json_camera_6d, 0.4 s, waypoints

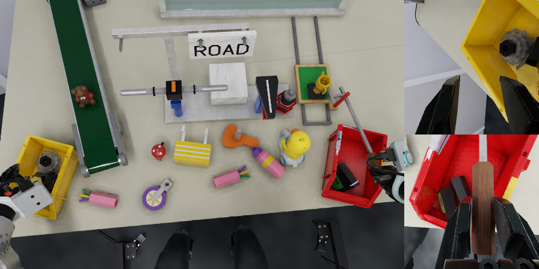R 382 77 720, -8 -25 97, 99 -14 5, 20. L -382 84 702, -8 -59 80, 25 77 59, 36. Camera 821, 0 -28 -96
{"right": {"position": [0.382, 0.077, 0.720], "rotation": [-0.127, -0.958, -0.257, 0.989, -0.144, 0.047], "gripper": 0.020}, "left": {"position": [-0.382, 0.084, 0.702], "rotation": [0.965, -0.248, -0.088, 0.251, 0.766, 0.591], "gripper": 0.036}}

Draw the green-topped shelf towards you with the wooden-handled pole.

{"right": {"position": [0.388, 0.091, 0.714], "rotation": [-0.128, -0.945, -0.302, 0.988, -0.147, 0.041], "gripper": 0.008}, "left": {"position": [-0.382, 0.084, 0.702], "rotation": [0.964, -0.248, -0.090, 0.253, 0.766, 0.592], "gripper": 0.037}}
